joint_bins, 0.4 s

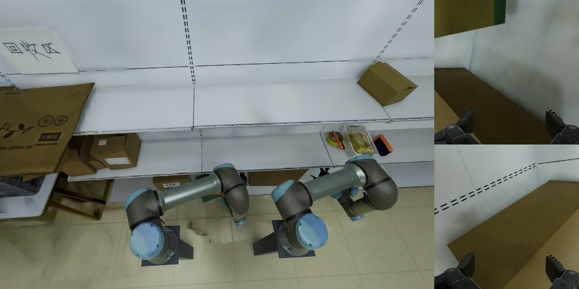R joints 16 2 75 -148 -33 -169, 505 -733 370, 75 42 -51, -64 28 -71, 88. L joints 22 14 72 -219 -52 31, 524 -187 361, 78 -26 -57, 63 25 74, 88. Camera -87 43 1757, 53 -2 -85, -5 -100 -1

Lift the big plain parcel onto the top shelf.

133 139 108 134 133 122 255 134 137 106 131 120 147 255
